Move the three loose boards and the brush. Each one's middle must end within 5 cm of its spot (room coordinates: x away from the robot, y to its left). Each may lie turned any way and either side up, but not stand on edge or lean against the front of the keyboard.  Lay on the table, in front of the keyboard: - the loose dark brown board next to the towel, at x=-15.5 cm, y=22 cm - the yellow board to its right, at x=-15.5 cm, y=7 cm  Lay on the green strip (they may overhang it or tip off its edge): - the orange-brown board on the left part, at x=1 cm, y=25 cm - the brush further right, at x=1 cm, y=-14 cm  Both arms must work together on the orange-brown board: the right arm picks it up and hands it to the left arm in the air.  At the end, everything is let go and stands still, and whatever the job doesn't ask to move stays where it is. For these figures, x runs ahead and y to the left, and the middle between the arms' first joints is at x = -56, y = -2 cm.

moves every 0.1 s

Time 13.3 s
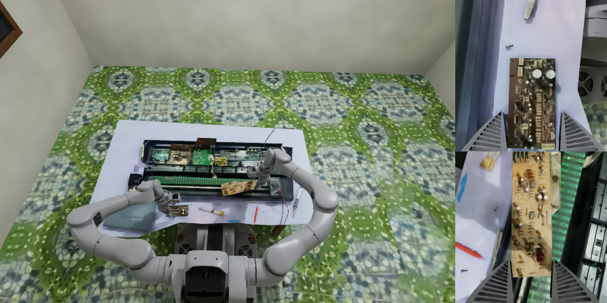C556 R549825407481598502476494597057e603725332 L428849372514599500507500400077e371716321

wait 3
R491499500499502500500 L500486500
R482498499499503500500 L501472500
R466496498499504500500 L511454510
R455495498499506500500 L520443518
R448494497498506500500 L536447527
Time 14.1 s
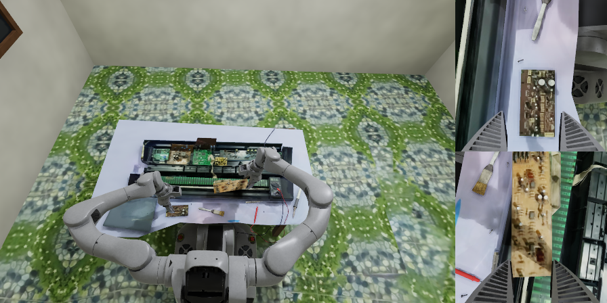C556 R534822407481598501485496599057e597724337 L433831377513599500508499400077e372710322

R447495496498506500500 L545456533
R446496495498507500500 L548461536
R446497495498507500500 L548461536
R448498495498506499500 L551465536501502493500
R451499495498506499500 L554468536501503487500
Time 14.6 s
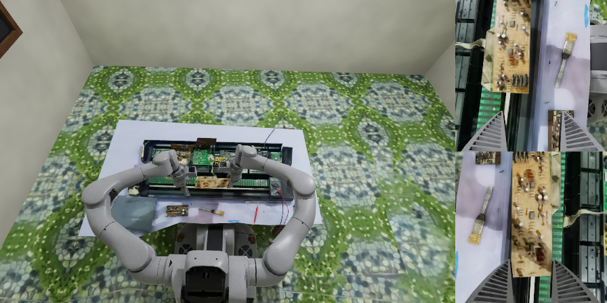C556 R508818406480598501497499600057e583723348 L456811395519598502507501400077e385704337

R462500496498505499500 L550481530500505478500
R474501497499503500500 L547491524500506471500
R487502499 L531500515500505475500
R496503499 L519504509500503482500
R500503500 L511502503500502490500
